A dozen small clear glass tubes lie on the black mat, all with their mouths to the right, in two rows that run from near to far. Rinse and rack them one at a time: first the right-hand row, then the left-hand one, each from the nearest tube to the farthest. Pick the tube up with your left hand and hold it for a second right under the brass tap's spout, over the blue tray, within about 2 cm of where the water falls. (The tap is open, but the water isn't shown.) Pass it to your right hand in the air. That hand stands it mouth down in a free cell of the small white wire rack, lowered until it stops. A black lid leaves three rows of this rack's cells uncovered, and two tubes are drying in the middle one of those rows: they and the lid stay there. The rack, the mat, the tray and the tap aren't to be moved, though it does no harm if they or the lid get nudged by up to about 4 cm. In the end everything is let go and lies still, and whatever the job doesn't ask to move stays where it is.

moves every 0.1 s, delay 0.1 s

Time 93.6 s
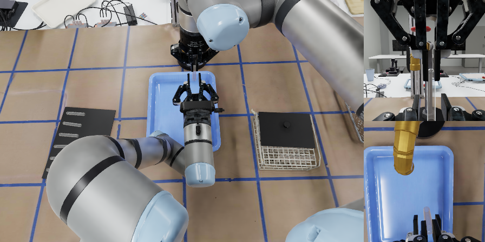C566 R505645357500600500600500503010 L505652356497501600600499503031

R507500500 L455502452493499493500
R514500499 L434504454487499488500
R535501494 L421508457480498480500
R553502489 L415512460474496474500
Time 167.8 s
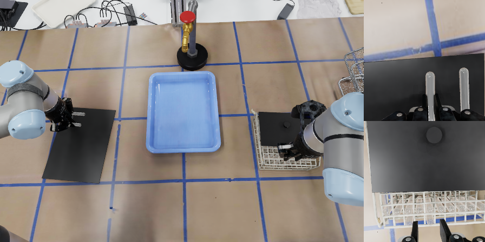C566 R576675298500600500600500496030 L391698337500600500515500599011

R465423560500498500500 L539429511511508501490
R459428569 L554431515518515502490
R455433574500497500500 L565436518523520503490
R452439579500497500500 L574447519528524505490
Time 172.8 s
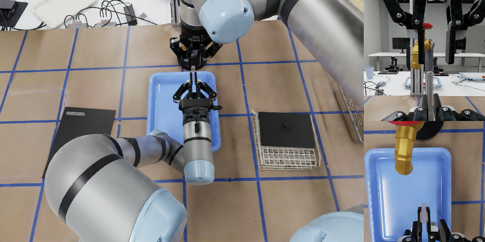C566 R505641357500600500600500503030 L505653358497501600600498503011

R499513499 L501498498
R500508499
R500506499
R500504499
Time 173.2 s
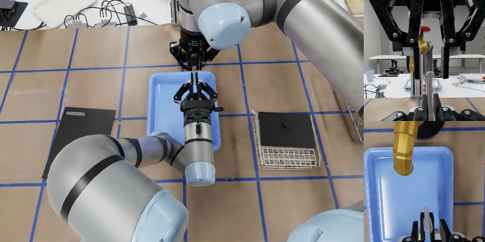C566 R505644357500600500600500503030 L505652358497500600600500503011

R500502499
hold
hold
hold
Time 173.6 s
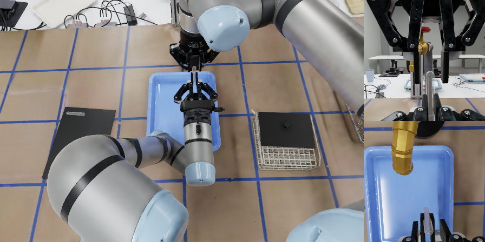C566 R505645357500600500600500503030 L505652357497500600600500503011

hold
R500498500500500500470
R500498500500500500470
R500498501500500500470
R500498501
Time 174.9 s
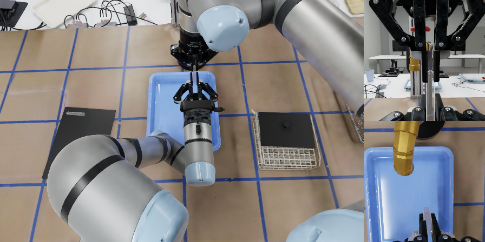C566 R505645357500600500600500503010 L505652357497500600600500503023

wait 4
L500499493
L500499486
L489500469499500499500
L478500455498500498500
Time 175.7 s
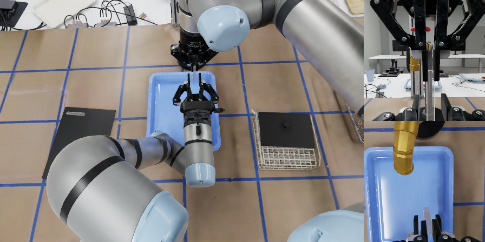C566 R505645357500600500600500503010 L505652356497500600600500503031

R507500500 L454503458491499491500
R515500500 L434505465484499484500
R535501495 L421509478476497476500
R553500490 L414513488470495471500
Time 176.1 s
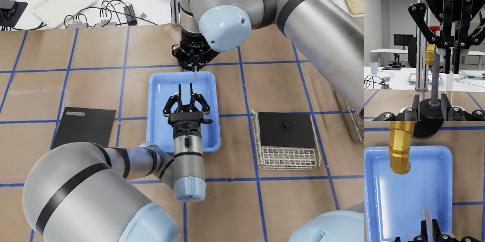C566 R506645357500600500600500503010 L496652347497507600600494503031

R573501477 L412517494466491467500
R588502465 L412520497463489465500
R594503450500501500490 L412522498462485465500
R596504439500502500490 L413523499461483465500
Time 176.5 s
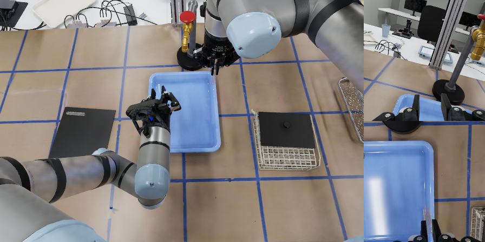C566 R522645352500600500600500503010 L475655346497534594595471514031

R593505429 L413523499461479466500
R590505422500503500490 L414523499460477468500
R586506416500504500490 L414522500460474470500
R584508413500504500490 L414521500460472472500
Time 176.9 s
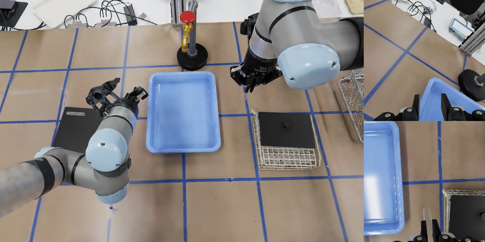C566 R545646336500600500600500501010 L454661347497563577580455540031

R580512413500504500490 L415521501461470475500
R578516414500503500490 L415521501461468477500
R571523421 L416524501461466480500
R566529428501502500490 L417526501461465483500
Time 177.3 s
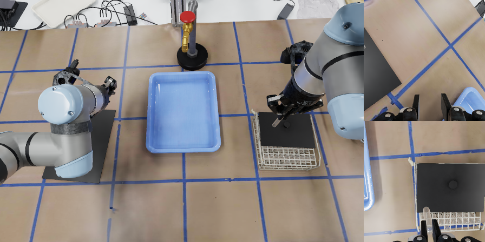C566 R566648315500600500600500497010 L433666347497586551556459572031

R555535440 L417530501462465486500
R547539451 L418536501462465489500
R535540465 L422542501468470492500
R526539476 L425547501473475495500
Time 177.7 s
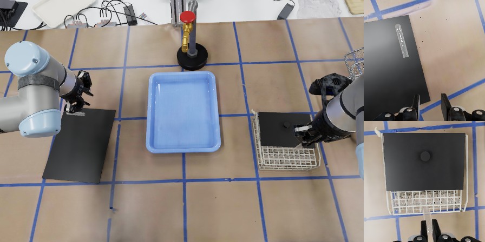C566 R580656300500600500600500496010 L413673348498598521528480594031

R517532486 L437549501481482497500
R511526492 L448550501487488498500
R506517496 L463543501493493499500
R503510498 L475535500496497499500
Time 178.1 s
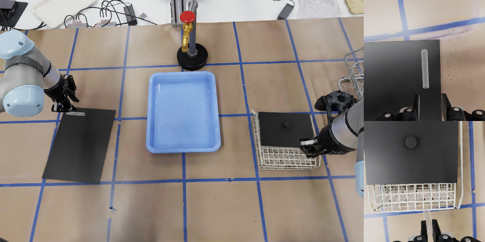C566 R585664295500600501600500496010 L397684348500600503511497599031

R502506499 L484524500
R501503500 L491515500
R501502500 L495510500
L498506500
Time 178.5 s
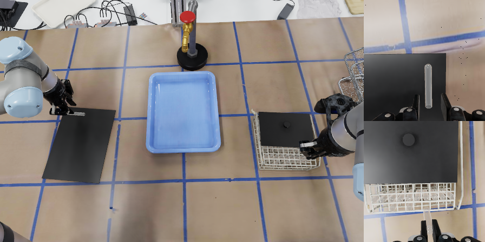C566 R585665295500600501600500496010 L393691348500600500509500600031

L499504500
L500503500
hold
hold
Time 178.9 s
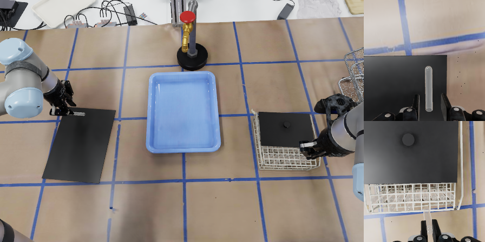C566 R586666295500600501600500496010 L392692348500600500509500600031

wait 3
R500502500 L500505500
R500505500 L500511500
R500507500 L500517500
R500509500 L500522500
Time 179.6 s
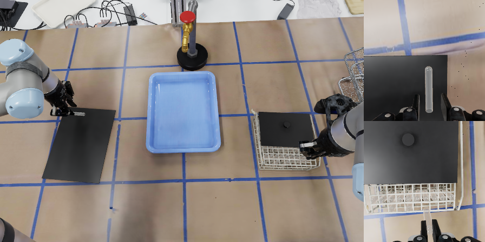C566 R586666295500600501600500496010 L392693348500600500509500600031

R500510500 L500522500
R500510500 L500521500
R500510500 L500516500
R500509500 L500512500
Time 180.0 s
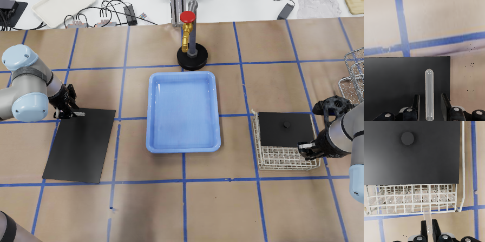C566 R586668295500600501600500496010 L392698348500600500509500600031

R500508500 L500508500
R500507500 L500505500
R500505500 L500503500
R500504500 L500501500
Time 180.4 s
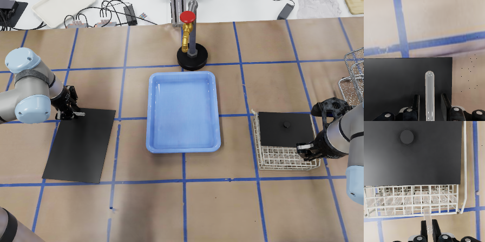C566 R586670295500600501600500496010 L392700348500600500509500600031

R500502500
hold
hold
hold
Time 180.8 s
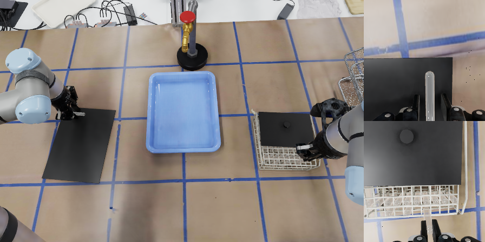C566 R586671295500600501600500496010 L392701348500600500509500600031

R500503500
R500505500
R500511500
R500516500
R500521500
R500524500
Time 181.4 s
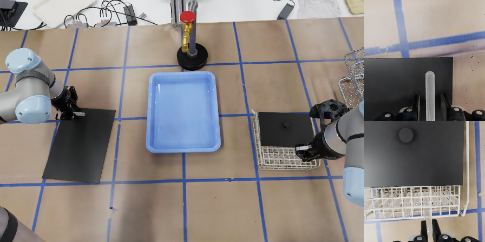C566 R586673295500600501600500496010 L392701348500600500509500600031

R500524500
R500523500
R500521500
R499519500
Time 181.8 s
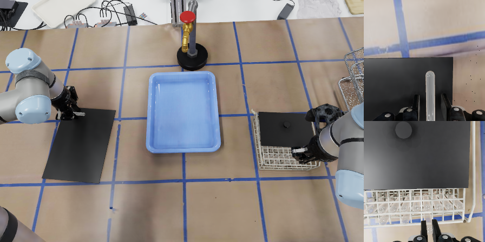C566 R586679295500600501600500496010 L392701348500600500509500600031

R499516501
R499513501
R500510501
R500507500
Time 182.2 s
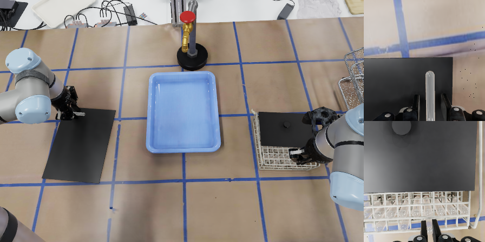C566 R586683295500600501600500496010 L392701348500600500509500600031

R500504500
R500502500
hold
hold
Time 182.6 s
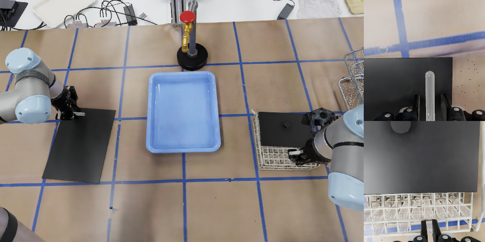C566 R586684295500600501600500496010 L392701348500600500509500600031

hold
R500500500500500500520 L500500500500499500470
R500500500500500500520 L500500500500499500470
R500493500500500500520 L500500499500499500470
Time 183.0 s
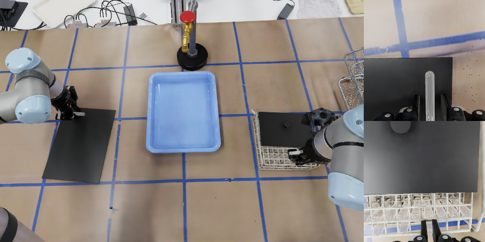C566 R586685295500600501600500496010 L392701348500600500509500600031

R499487501500500500520 L500500499
R496469506499500500513 L500493499500500500481
R492452512 L500486499500500500490
R482436526 L507467500501501500490
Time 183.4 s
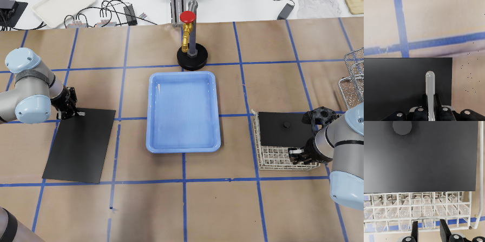C566 R585682296500600500600500496030 L392700348500600500508500600010

R473425537 L513449501502502500490
R463422551 L530435504508507501490
R456423561501499500500 L545427505513512501490
R450429569500498500500 L561431507521519503490
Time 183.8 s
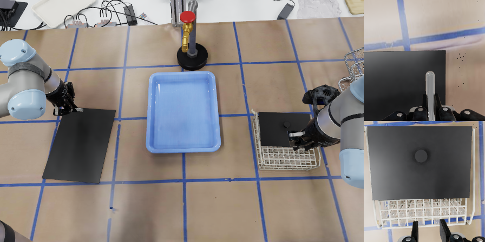C566 R580665304500600500600500496030 L395690349500600503510497599010

R446434574500497500500 L572439508526525504490
R442440579500496500500 L581450509531528507490
R440445581500496500500 L586459509533530509490
R439450583500496500500 L590467509534531512490
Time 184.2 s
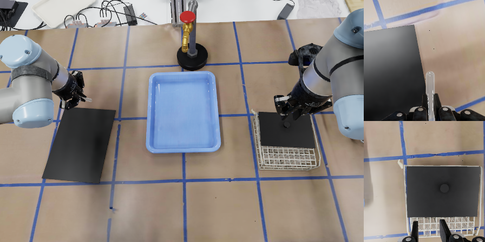C566 R567649321500600500600500498030 L411674351499597523528478593011

R438453584500497500500 L593473509535530514490
R441459580500497500500 L594478510535529517490
R444463576 L595481511535528518490
R452470565 L595485513535527520490
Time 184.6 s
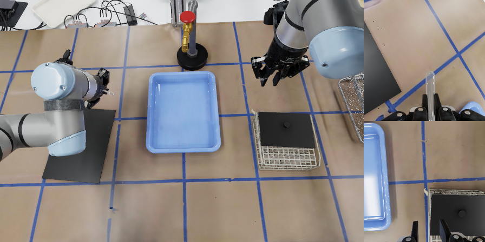C566 R553638341500600500600500501030 L433667354497586551554458573011

R459476556 L595487514535525522490
R469482542 L594489517535523524490
R477487531 L594490520535522526490
R485492519 L593492524534519527490
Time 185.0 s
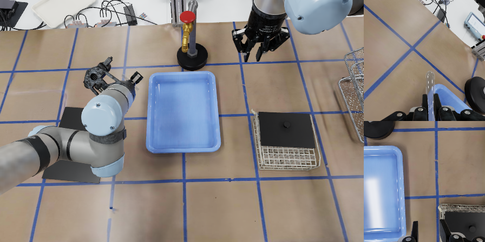C566 R543632356500600500600500502030 L456663358497567574575452546011

R491495511 L593493528533517528490
R495497506 L589496532529513525490
R497498503 L585499535524510521490
R499499501 L574502534517507515490
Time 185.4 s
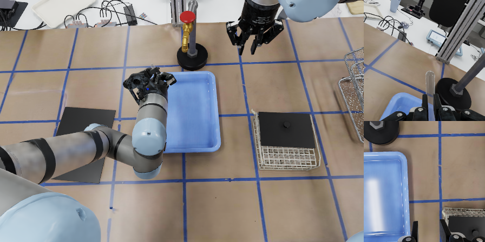C566 R540630359500600500600500502030 L478661366497543590590462521011

L565505533511504511490
L549505527507502506490
L536505522503501504490
L523505515
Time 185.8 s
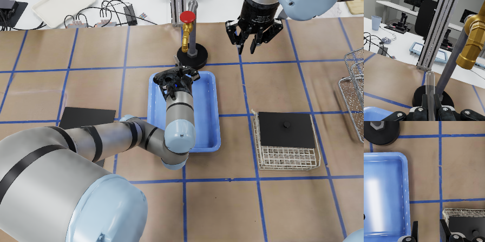C566 R540630359500600500600500502030 L494661374497532595594469513011

L513504509
L507504505
L504504502
L502504501
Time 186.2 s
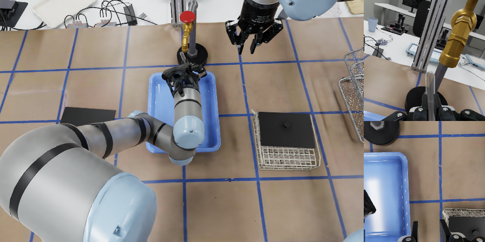C566 R540630359500600500600500502030 L498661377497531595595470513011

L501504500
L501503500
L500502500
hold
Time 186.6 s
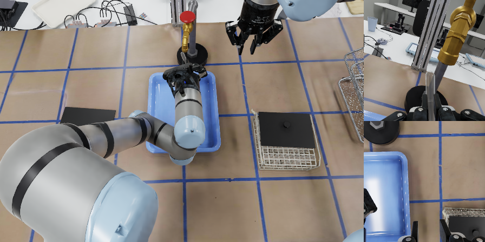C566 R540630359500600500600500502030 L499662377497531595595471513011

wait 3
R493500500
R487500500
R469501499 L500499495502501501490
R452503498 L500499490504501503490
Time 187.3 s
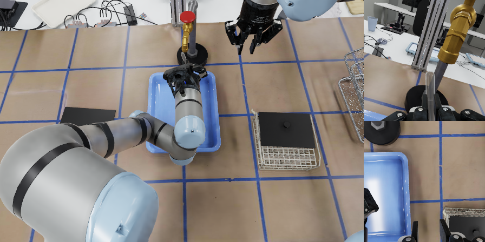C566 R539630359500600500600500502030 L499662377497531595595471513011

R434506496 L502496477509502509490
R420508495 L504495464514503514490
R417512495 L509488455518504519490
R417515495 L513482449521504522490
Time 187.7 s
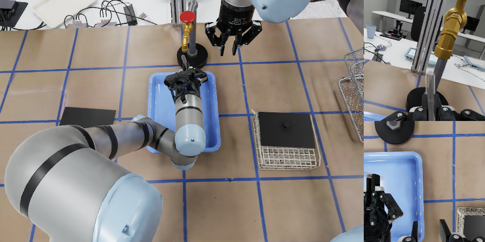C566 R525630359500600500600500502030 L499661372497525597597476509011

R434524495 L516477454520503521490
R451533496 L517475461518502519490
R469537498 L515478472514501515490
R482538499 L512482481511501511490
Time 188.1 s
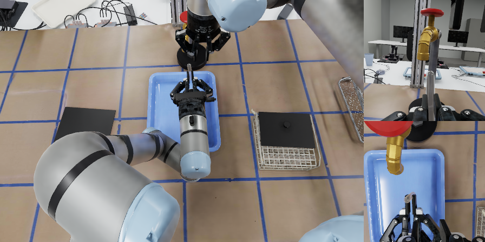C566 R508635357500600500600500502030 L503656361497508600600492504011

R491533499 L508488489507500507490
R495527499 L505493494504500504490
R498519499 L503496497502500502490
R499513499 L502498498
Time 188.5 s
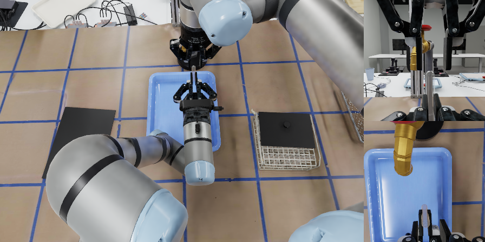C566 R505642357500600500600500502030 L505652358497501600600499503011

R499508499
R499505500
R499504500
R499503500
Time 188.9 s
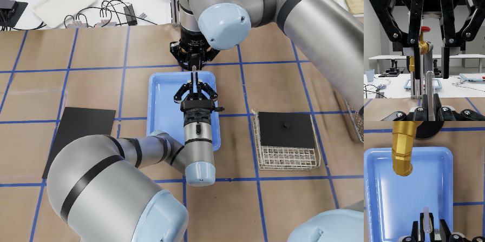C566 R505644357500600500600500502030 L505652357497500600600500503011

R499502500
hold
hold
hold
